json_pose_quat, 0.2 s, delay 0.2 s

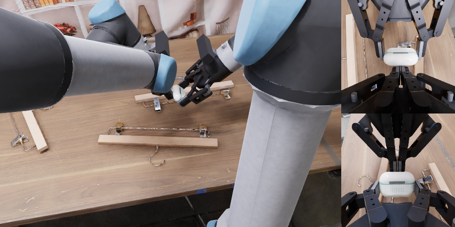R 524 -124 144, 10 70 -71, 99 -15 0, 58. L 530 -85 148, -8 -49 -87, -99 15 1, 1. Camera -114 43 726, 69 -14 -71, -20 -98 0
{"right": {"position": [0.524, -0.124, 0.144], "rotation": [0.250, -0.701, -0.603, -0.286], "gripper": 0.058}, "left": {"position": [0.530, -0.085, 0.148], "rotation": [0.195, 0.632, -0.731, 0.165], "gripper": 0.001}}

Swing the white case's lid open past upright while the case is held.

{"right": {"rotation": [0.249, -0.701, -0.604, -0.286], "gripper": 0.018}, "left": {"position": [0.530, -0.082, 0.163], "rotation": [0.197, 0.630, -0.732, 0.170], "gripper": 0.000}}
